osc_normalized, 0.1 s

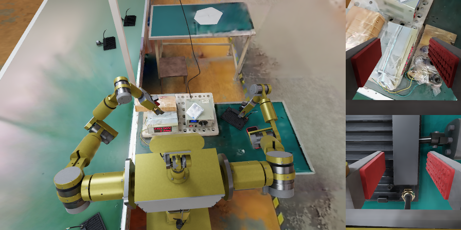R 576 -539 44, 13 14 -98, 72 -70 0, 49. L 462 63 362, 17 -43 -89, -94 -35 -1, 55. Camera -192 18 1323, 53 -2 -85, -7 -100 -2

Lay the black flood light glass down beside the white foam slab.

[0.000, 0.000, 0.000, 0.000, 0.000, 0.000, -0.40, 0.000, 0.000, 0.000, 0.000, 0.000, 0.000, -0.36]
